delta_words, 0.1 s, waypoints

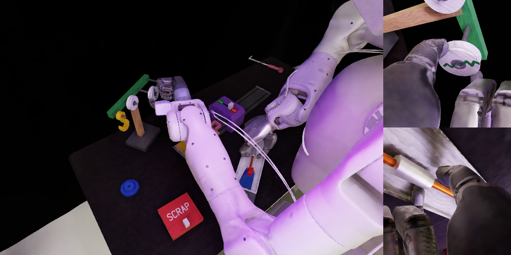R 225 682 462, 10 99 -12, 93 -14 -34, 25, tips -55 -78 196, -49 -106 195, -28 -77 100, -9 -79 93, 10 -87 83. L -124 462 561, -88 19 44, 35 -37 86, 43, tips -53 71 198, -54 127 200, -23 75 103, -3 77 97, 16 85 87. Camera 703, 0 75 66, 100 1 0

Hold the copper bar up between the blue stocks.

R right 3 away 10 ccw 1 open 3t500499500i500501500 L right 0 close 43t500500500i500500500
